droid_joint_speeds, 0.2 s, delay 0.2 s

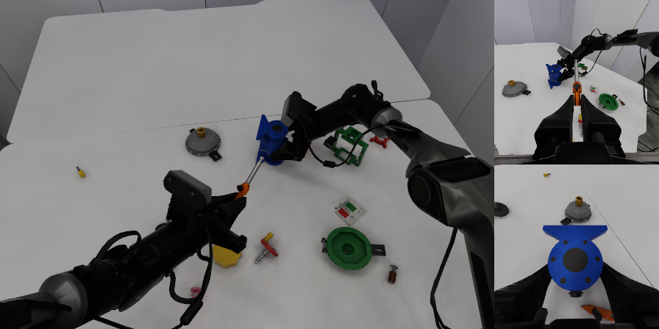R joints 7 147 -122 48 57 -88, 545 -87 59, 22 67 -71, 95 -30 0, 76. L joints -38 88 -34 20 -32 -22, 313 30 189, 63 -70 -34, -69 -70 16, 9. Camera 14 44 688, 60 -6 -80, -10 -99 0

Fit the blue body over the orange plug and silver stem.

[0.00, 0.00, 0.01, 0.00, -0.01, 0.01, 0.65, 0.00, 0.00, 0.00, 0.00, 0.00, 0.00, 1.00]
